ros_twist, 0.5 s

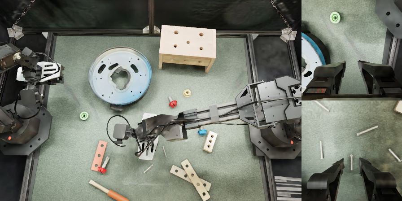R -46 -2 29, 0 1 -100, -100 9 0, 27. L 144 325 118, 1 -19 -98, -1 98 -19, 22. Camera -181 -7 887, 32 0 -95, 2 -100 0

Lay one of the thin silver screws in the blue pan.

right_twist: {linear: {x: -0.001, y: 0.001, z: -0.022}, angular: {x: 0.01, y: 0.01, z: 0.00}}
right_gripper: {position: 0.026}
left_twist: {linear: {x: 0.000, y: 0.000, z: 0.000}, angular: {x: 0.00, y: 0.00, z: 0.00}}
left_gripper: {position: 0.023}
